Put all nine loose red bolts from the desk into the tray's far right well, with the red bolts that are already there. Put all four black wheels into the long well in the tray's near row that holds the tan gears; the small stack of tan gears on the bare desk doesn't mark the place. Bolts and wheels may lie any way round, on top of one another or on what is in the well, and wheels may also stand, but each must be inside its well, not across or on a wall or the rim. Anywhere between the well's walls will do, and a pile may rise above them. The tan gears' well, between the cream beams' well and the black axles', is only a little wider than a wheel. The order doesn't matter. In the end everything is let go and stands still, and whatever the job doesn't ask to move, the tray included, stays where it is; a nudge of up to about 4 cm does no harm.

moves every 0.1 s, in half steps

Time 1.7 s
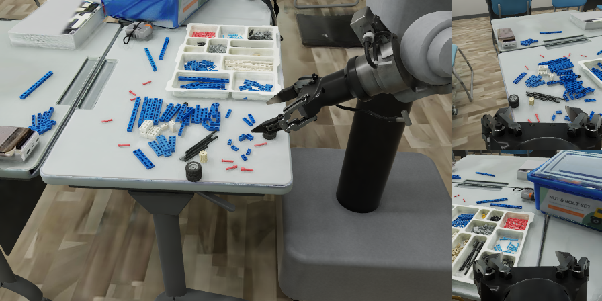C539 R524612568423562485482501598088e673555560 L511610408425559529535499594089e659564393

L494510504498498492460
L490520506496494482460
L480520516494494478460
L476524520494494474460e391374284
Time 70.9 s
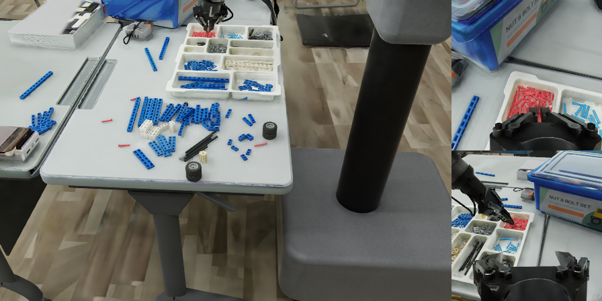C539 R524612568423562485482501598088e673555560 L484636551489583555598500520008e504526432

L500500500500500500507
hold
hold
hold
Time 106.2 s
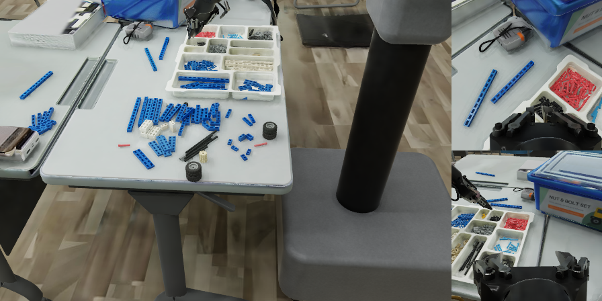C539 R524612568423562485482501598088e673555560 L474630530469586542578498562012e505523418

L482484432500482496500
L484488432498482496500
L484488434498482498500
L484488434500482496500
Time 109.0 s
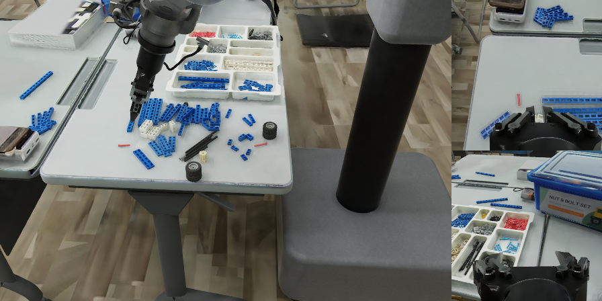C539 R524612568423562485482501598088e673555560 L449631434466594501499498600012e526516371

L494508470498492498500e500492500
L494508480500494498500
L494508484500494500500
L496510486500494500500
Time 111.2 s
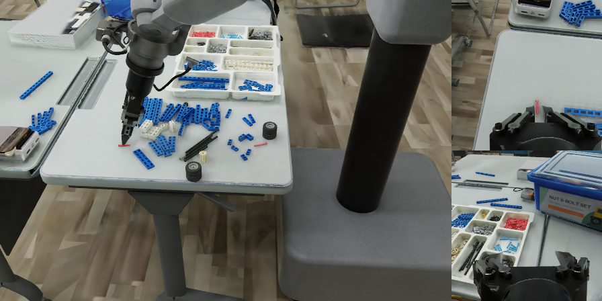C539 R524612568423562485482501598088e673555560 L444639426468595497491500600012e524519373

L498510500
L500512500
L502510500
L500508500
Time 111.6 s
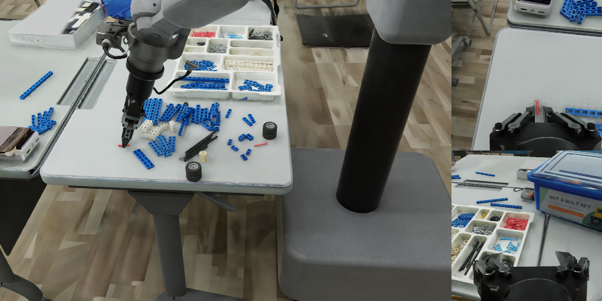C539 R524612568423562485482501598088e673555560 L444641426468595497491500600012e523520374

L500508500
L500508500
L500500500
L500500500
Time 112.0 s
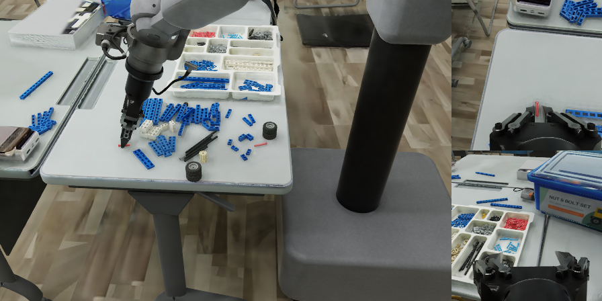C539 R524612568423562485482501598088e673555560 L444641426467594498491500600012e523520374

hold
hold
L500502500500500500488
L500504500500500500488
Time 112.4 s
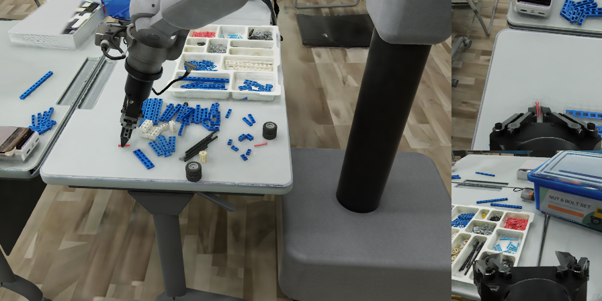C539 R524612568423562485482501598088e673555560 L443641426467595497491500600005e523520374

L500504500500500500494
hold
L502492500
L504482500
L502460504
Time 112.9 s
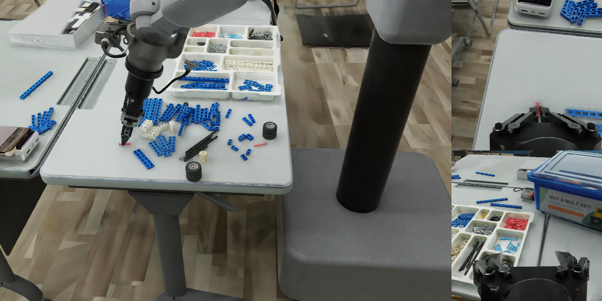C539 R524612568423562485482501598088e673555560 L444640426468595497491500600003e524519374

L500444506
L498444516
L502454522
L504474518
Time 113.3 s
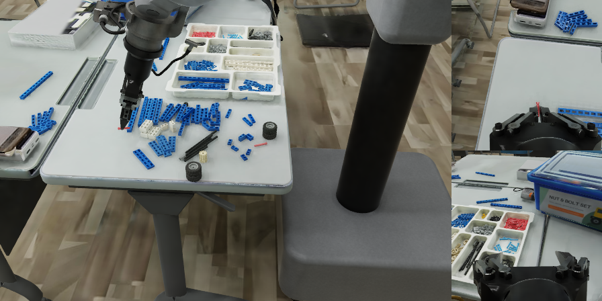C539 R524612568423562485482501598088e673555560 L444631428468595497491500600003e525516373

L500488510
L500496502
L500496502
L500496502
L500496502
L500496502
L500496502
hold
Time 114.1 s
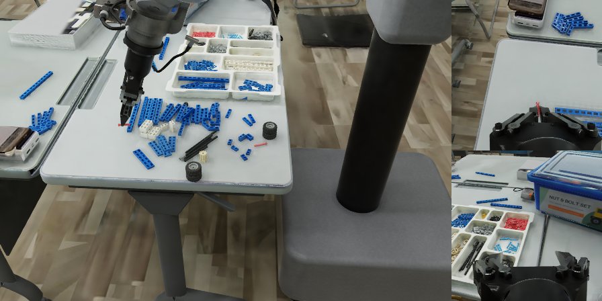C539 R524612568423562485482501598088e673555560 L445630429467595497491500600003e525515373

hold
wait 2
L504498520500506502498
L510496538502512502498
L516496560504520502498
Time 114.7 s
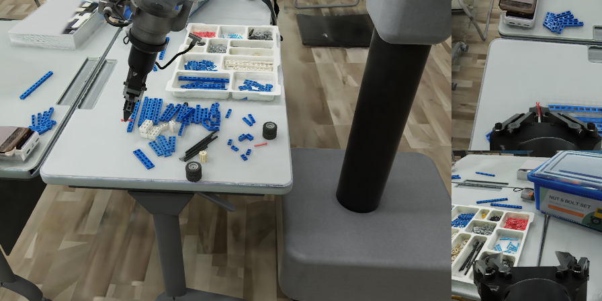C539 R524612568423562485482501598088e673555560 L446630434466594500497499600003e524515373

L520494568502522504498
L522496574502524504498
L522496576504524504498
L522496572504524504498
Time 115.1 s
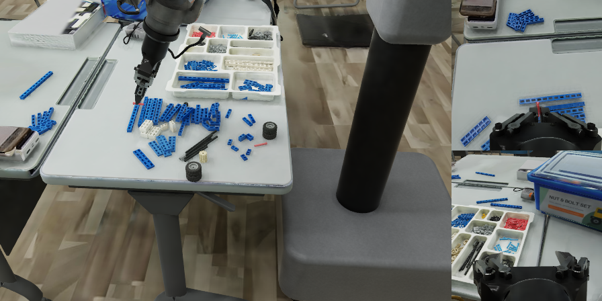C539 R524612568423562485482501598088e673555560 L449629446465593506511497599003e523515375

L522496574502524504498
L524496574502524502498
L524496576504524502498
L520496572504522504498
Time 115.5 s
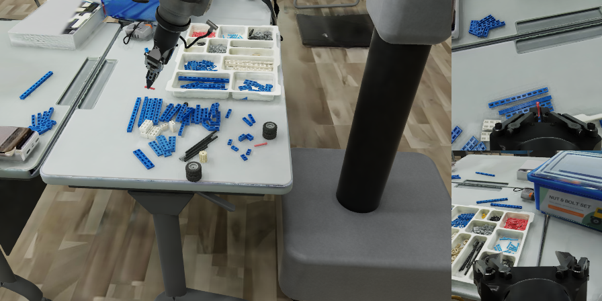C539 R524612568423562485482501598088e673555560 L454627462464592515530496595003e520514380

L522498572502522504498
L526500572502524502498e480490534
L526500572502524502498e480490534
L520500568502522504498
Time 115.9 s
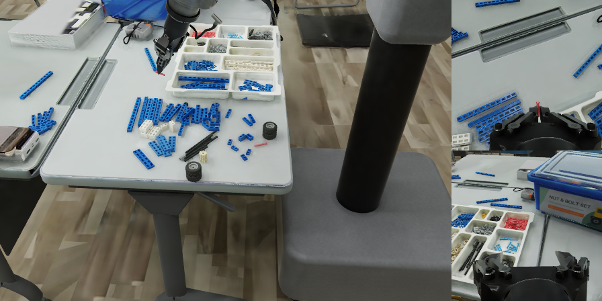C539 R524612568423562485482501598088e673555560 L459626477465591523545495589003e516513386

L522502570502524504498
L526502570502524502498
L526502572502522502498
L522502572504522504498
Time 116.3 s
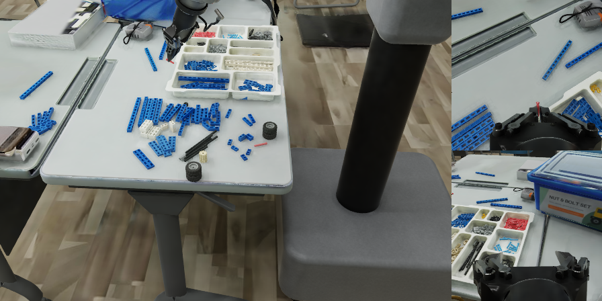C539 R524612568423562485482501598088e673555560 L463626490467590529557495582003e513513391

L522502572504524504498e482492544
L520504568502522502498e482488548
L516502566500522504498
L516502566502522504498
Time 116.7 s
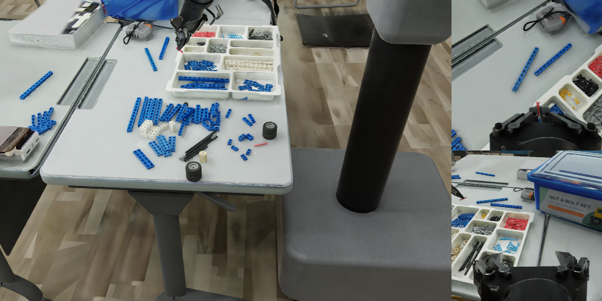C539 R524612568423562485482501598088e673555560 L468626506471588538572495569003e509512401

L520504568502522504498
L520506568502522504498
L522506570502522504498
L518506568502522504498
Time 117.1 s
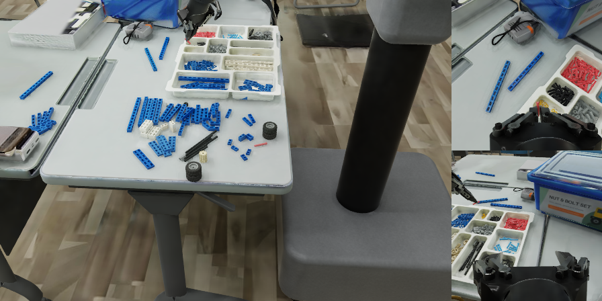C539 R524612568423562485482501598088e673555560 L472626518474587543581496558003e507513409

L520508570504524502498
L518510568504522502498
L518512568502520504498
L520512570502522504498
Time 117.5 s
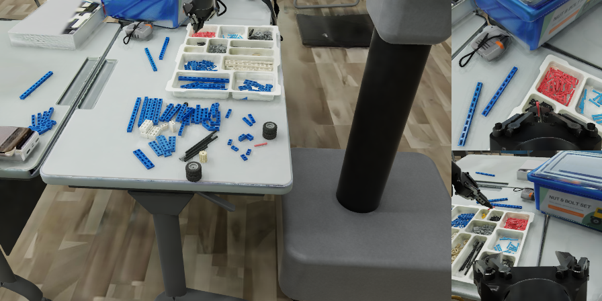C539 R524612568423562485482501598088e673555560 L477628535480585549591497542003e505516419

L520514566502522504498
L508512536500512502498
L508516530500510502498e498526520
L506518534502512502498e498530520
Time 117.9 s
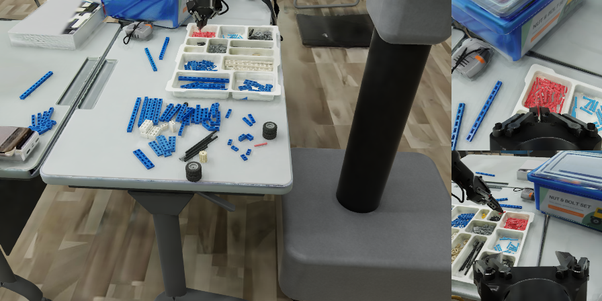C539 R524612568423562485482501598088e673555560 L480630543484584552595499531003e504518426

L514516540502512500498
L506510528502508502498
L502514518500506502498
L504520512500506500498
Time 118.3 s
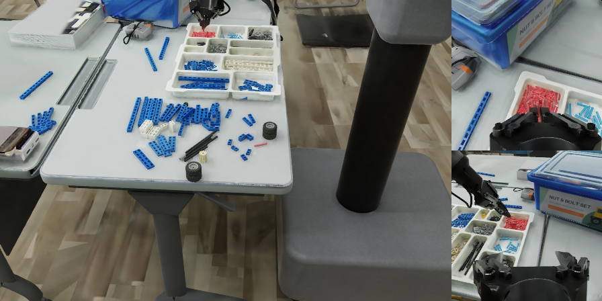C539 R524612568423562485482501598088e673555560 L482632549487583554597499525003e504521430

L504518510500506500498e500524506
L502516508e500524502
L502514510502504500498
L502512508
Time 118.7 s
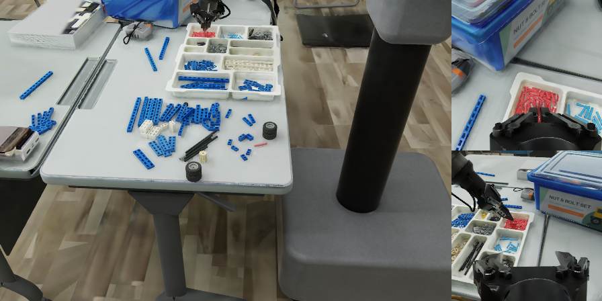C539 R524612568423562485482501598088e673555560 L482634550488583554597499522003e504524431

L502514506500504500498
L502514508
L500508504
L500506500
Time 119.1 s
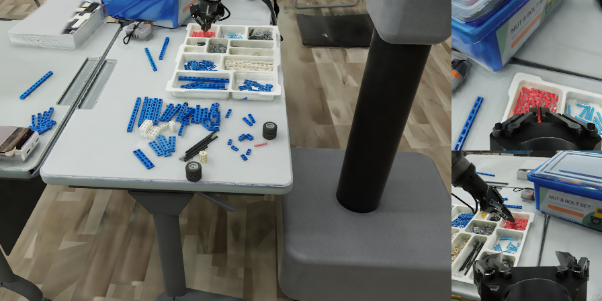C539 R524612568423562485482501598088e673555560 L482636551489583555598499521003e504525433

L500504500
hold
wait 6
L502500500500502500514
L502500500500502500510
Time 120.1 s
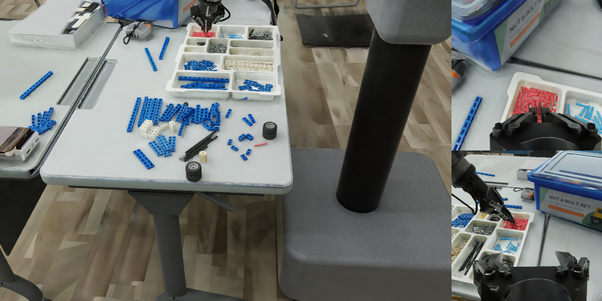C539 R524612568423562485482501598088e673555560 L483636551490583555598499520008e504525433

L498500500500500500507
hold
hold
hold
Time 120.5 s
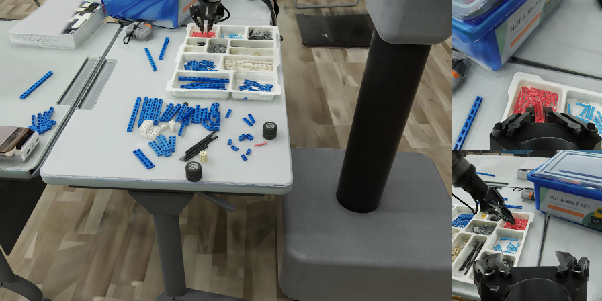C539 R524612568423562485482501598088e673555560 L482636551490583555598499520012e504525432

hold
L504486488
L508472476498502500500
L514468454496504500500
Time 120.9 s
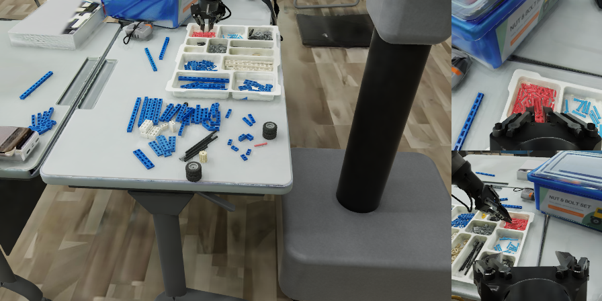C539 R524612568423562485482501598088e673555560 L484634548490584554598499519012e504523429

L520470444
L524480434496504500533
L526484432494506500533
L526486432494506500523
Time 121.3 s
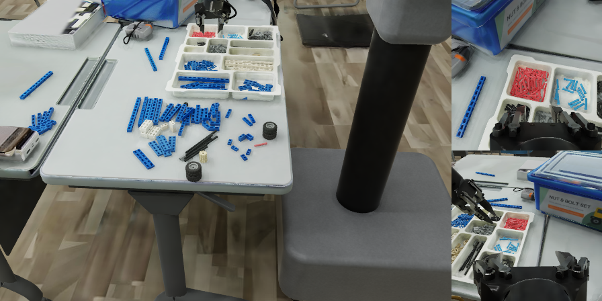C539 R524612568423562485482501598088e673555560 L487630537492585552599499517038e505517420

L524488430496504500507e510476442
L526490430496504500500
L526492430496504500500
L526492430494506500500
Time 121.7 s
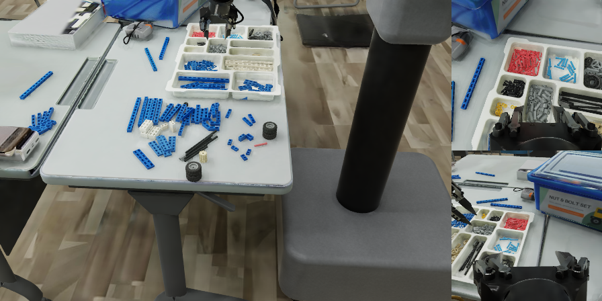C539 R524612568423562485482501598088e673555560 L492628523493586550599500514045e507512409

L526492430494504500500
L524492432496504500500
L526494430496504498500e520456464
L524496430496504498500e522452468
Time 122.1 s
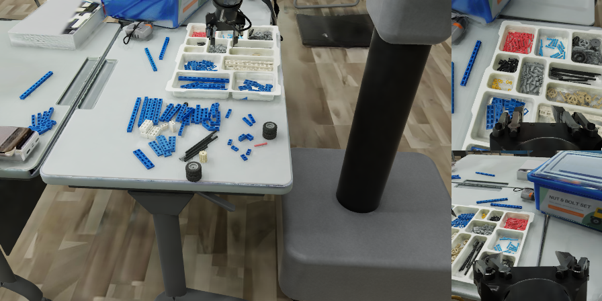C539 R524612568423562485482501598088e673555560 L497627507495588547599500510045e511505399

L524494428494504500500
L524496428494504500500
L526496430496504500500
L524496430496504500500
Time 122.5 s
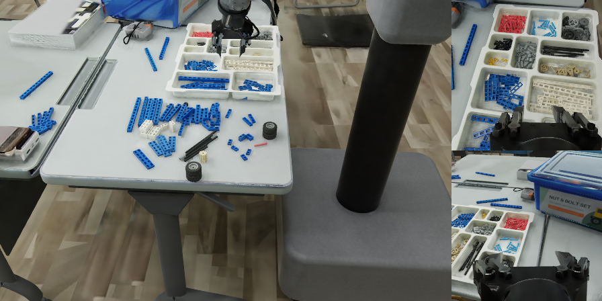C539 R524612568423562485482501598088e673555560 L501626495496589545600500508045e516500391

L526498432496504500500
L524496432496504500500
L526498432496504498500
L524498432496504500500e536474462
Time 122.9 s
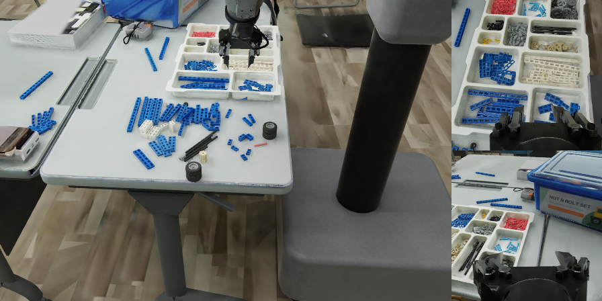C539 R524612568423562485482501598088e673555560 L506626479498591542600500504045e523495381

L524498432496504500500e538476462
L526498430496504500500
L524500432496502500500
L526500432496502498500
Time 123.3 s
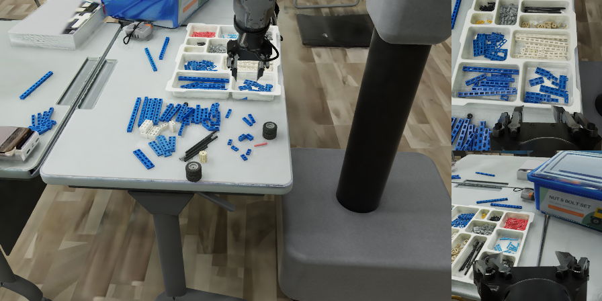C539 R524612568423562485482501598088e673555560 L511626465499592539600500501045e531492373

L524500434496504498500
L522502434
L524502434496502500500
L526504432496504500500
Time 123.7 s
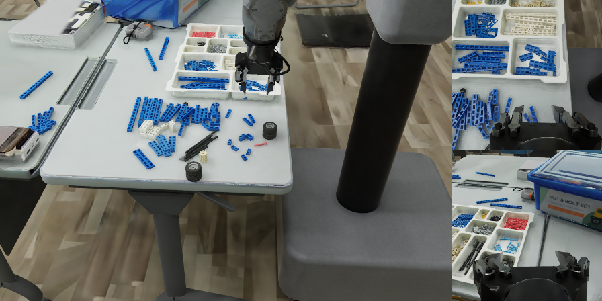C539 R524612568423562485482501598088e673555560 L515627452501593536600500498045e539490366

L522504438496504500500
L514502460e534506472
L512502470e532508474
L512504466498502500500
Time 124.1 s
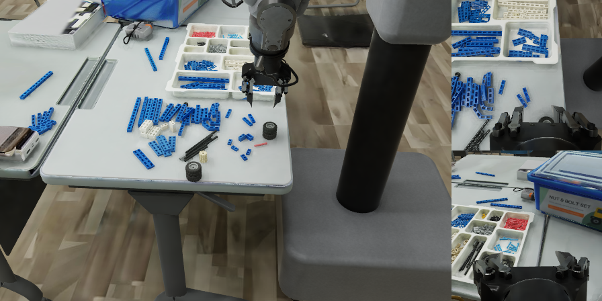C539 R524612568423562485482501598088e673555560 L518628442501594535600500496045e546490361

L514506466
L508502476
L508504482
L506506484500502500500
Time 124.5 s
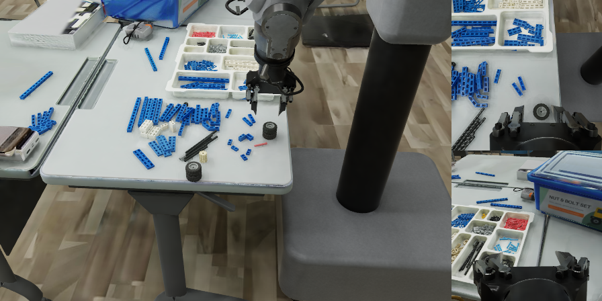C539 R524612568423562485482501598088e673555560 L521630436502594533600499495045e550490358

L506506486
L500506488
L502506490
L502506490498500500500
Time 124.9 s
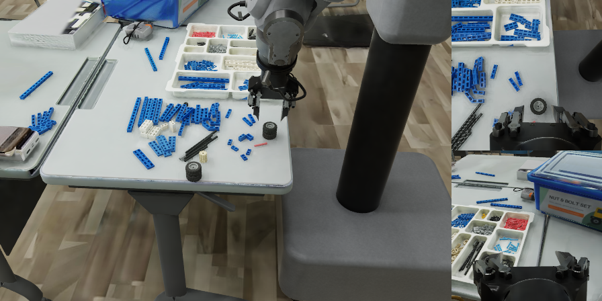C539 R524612568423562485482501598088e673555560 L521631434503594533600499494045e551490358

L502504490
L500504490e510506492
L500502494e510508492
hold
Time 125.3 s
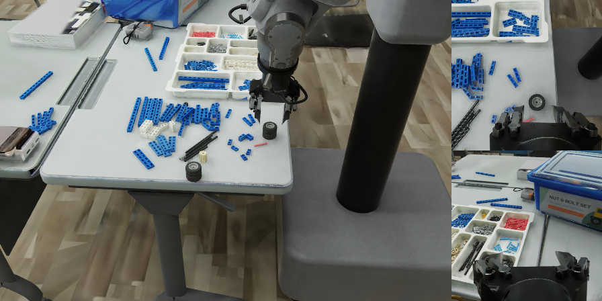C539 R524612568423562485482501598088e673555560 L522632432503595532600499494045e552491357

hold
hold
L500510504
L500520510
L502528512
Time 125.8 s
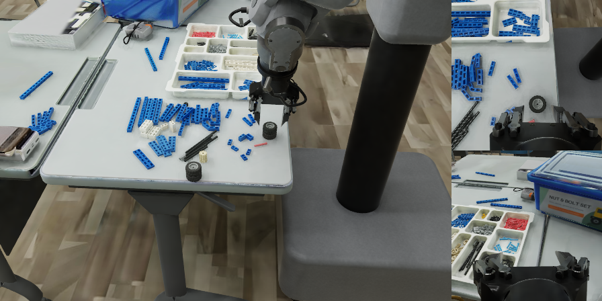C539 R524612568423562485482501598088e673555560 L522634434502595533600499494045e550493357

L502530512
L502526508
L502522506
L500518504
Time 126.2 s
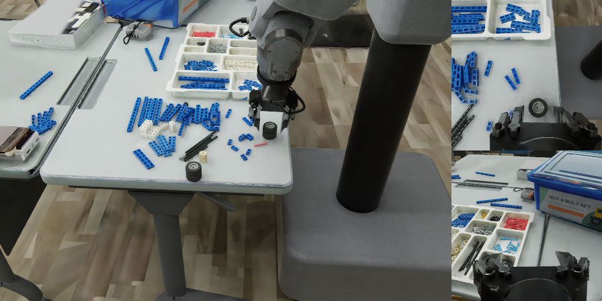C539 R524612568423562485482501598088e673555560 L522639435503595532600499494045e545496359

L500516502
L500508500500500502460
L500502500500500502460
L502500502500500500467
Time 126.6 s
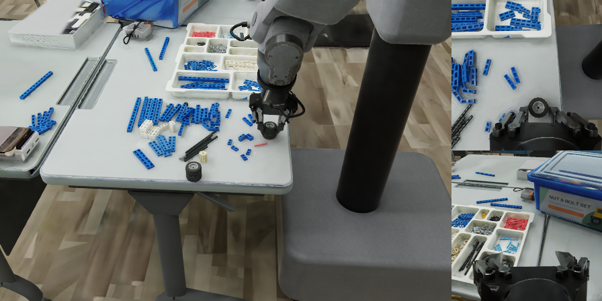C539 R524612568423562485482501598088e673555560 L522641435502595532600500494030e545497359

L500500502500500500471
L500500502500500500471
L500498500500500500471
L500490500
L500480500
L502462504
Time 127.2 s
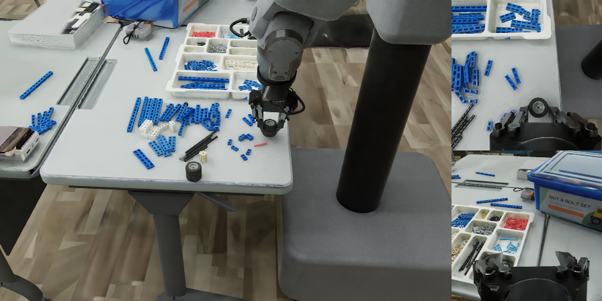C539 R524612568423562485482501598088e673555560 L522639435502595532600500494030e545496359

L502448506
L498450516
L496460522e518490494
L498478516e510500494
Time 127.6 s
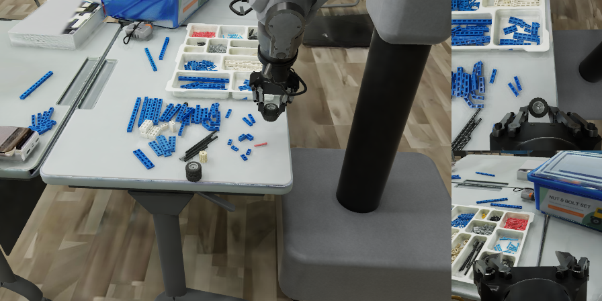C539 R524612568423562485482501598088e673555560 L522630437502595532600500494030e550492358

L498490508
hold
hold
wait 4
L498494518
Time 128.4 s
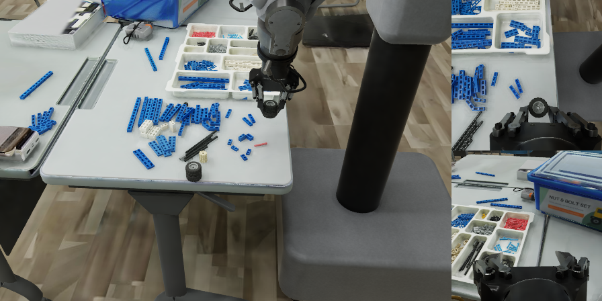C539 R524612568423562485482501598088e673555560 L522629438502595532600500494030e551492357

L494486534
L492486556
L490492566
L492496574
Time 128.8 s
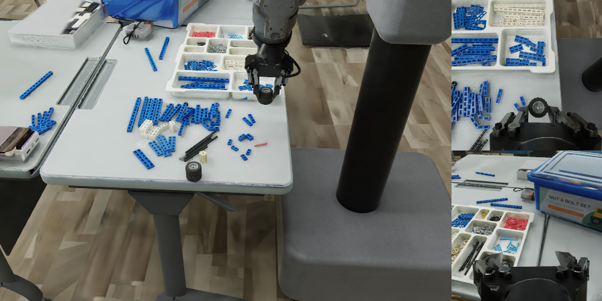C539 R524612568423562485482501598088e673555560 L520627449502595532600500495030e542491363

L490498574
L490498572
L486500572
L486500572e440494568
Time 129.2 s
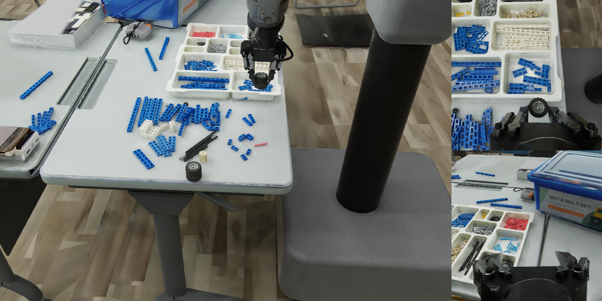C539 R524612568423562485482501598088e673555560 L518626464502595532600500495030e531492373

L486500572e444490574
L486502570
L486502572
L486502572
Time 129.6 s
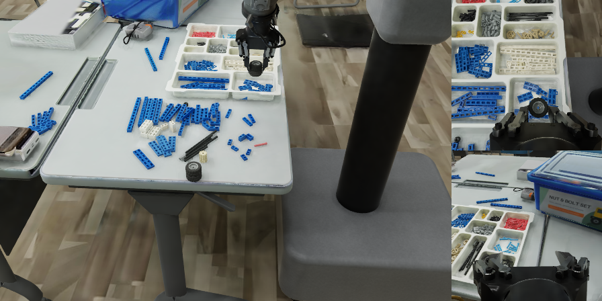C539 R524612568423562485482501598088e673555560 L516627476502595532600500495030e522492385

L486502574e460494578
L486504574e462488586
L484504572
L482504572
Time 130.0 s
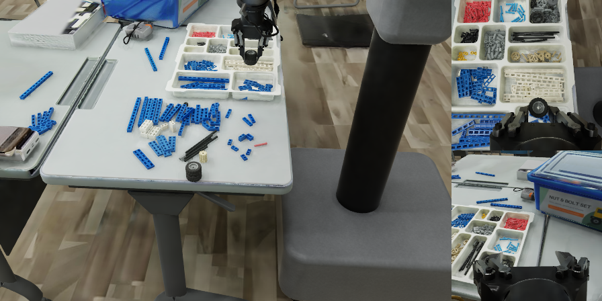C539 R524612568423562485482501598088e673555560 L513627492502595532600500494030e514492402

L486506574500502500490
L484506574e478504574
L486506572e482504570
L488502544
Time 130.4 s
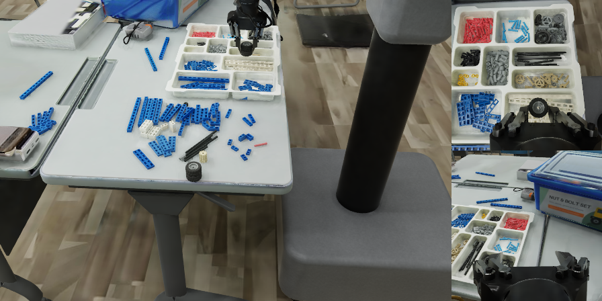C539 R524612568423562485482501598088e673555560 L512628504503595532600499493030e510493414

L490504538
L492506540
L494506544
L492504532
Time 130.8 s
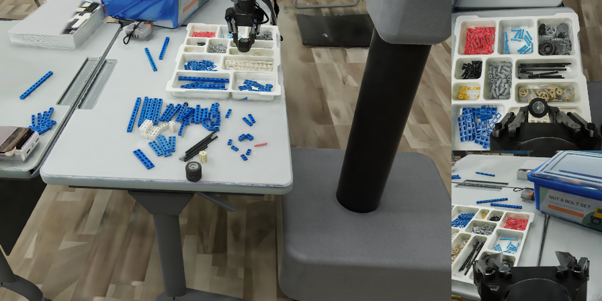C539 R524612568423562485482501598088e673555560 L510629511503595532600500493030e509495420

L494506526
L496506524
L498506520
L496506518
